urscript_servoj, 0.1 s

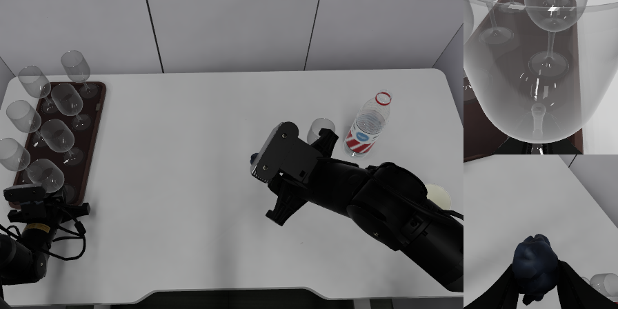R joints 46 75 -72 -7 51 -12, 261 -61 328, 54 43 -72, 79 -56 26, 28. L joints 24 114 -18 19 -63 0, 340 390 43, 86 8 -50, 9 -100 0, 7. Camera -4 1 866, 47 0 -88, 0 -100 0
servoj([0.8004, 1.3003, -1.2583, -0.1273, 0.8843, -0.2037]) # right
rq_move(184) # right
servoj([0.4102, 1.9908, -0.3108, 0.3276, -1.0927, 0.0001]) # left
rq_move(237) # left

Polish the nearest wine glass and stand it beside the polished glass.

rq_move(255) # right
servoj([0.5007, 1.7021, -0.1939, 0.4681, -0.9440, -0.0878]) # left
rq_move(255) # left
